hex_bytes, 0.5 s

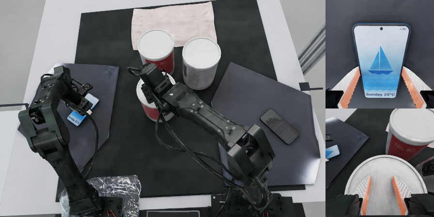R -98 749 401, -33 73 60, 88 1 47, 41. L -441 932 391, 0 100 -1, 83 0 -56, 77. Camera 957, -7 92 38, 100 8 0

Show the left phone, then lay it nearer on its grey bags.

7FB7FE7FE7FB8007FC8CD7F48096848228228043AD
